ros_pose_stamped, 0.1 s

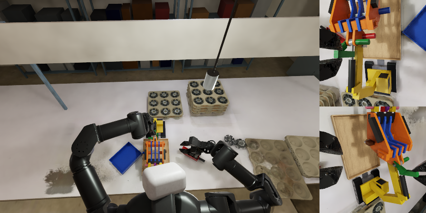R 416 -156 237, 39 60 -70, 92 -34 22, 24. L 505 26 316, 21 -27 -94, 97 -3 23, 16. Camera -57 16 1258, 64 -3 -77, -5 -100 0
right_pose: {position: {x: 0.4159, y: -0.1556, z: 0.2373}, orientation: {x: -0.733, y: -0.560, z: -0.364, w: 0.130}}
right_gripper: {position: 0.0236}
left_pose: {position: {x: 0.5054, y: 0.0259, z: 0.3157}, orientation: {x: 0.717, y: 0.676, z: -0.015, w: 0.172}}
left_gripper: {position: 0.0160}

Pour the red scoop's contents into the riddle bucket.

right_pose: {position: {x: 0.4160, y: -0.1556, z: 0.2374}, orientation: {x: -0.733, y: -0.559, z: -0.364, w: 0.129}}
right_gripper: {position: 0.0242}
left_pose: {position: {x: 0.5087, y: 0.0248, z: 0.3134}, orientation: {x: 0.717, y: 0.673, z: -0.006, w: 0.181}}
left_gripper: {position: 0.0000}
